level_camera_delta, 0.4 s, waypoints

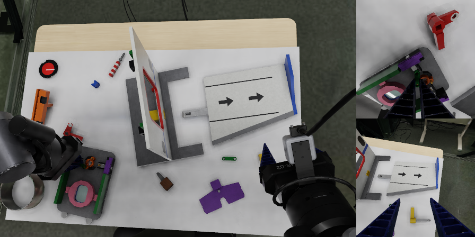R 119 655 85, -17 67 73, 97 0 23, 57. L -372 814 64, 3 100 -1, 67 -1 74, 9. Camera 856, -13 97 21, 99 13 0

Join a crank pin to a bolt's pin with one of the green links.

R500500500500500500501 L501497500500500500491
